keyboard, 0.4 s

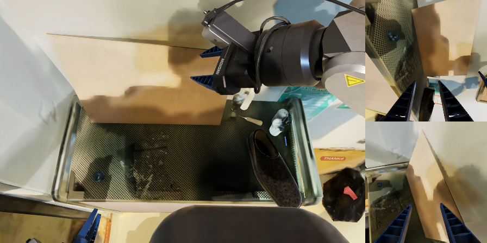R 38 415 300, -66 65 38, 36 -16 92, 51. L -217 652 18, 25 25 94, 10 -97 23, 40. Camera 784, 0 92 39, 100 0 0

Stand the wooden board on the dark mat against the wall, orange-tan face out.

R> d1 r1 x1 L> a1 f2 s1
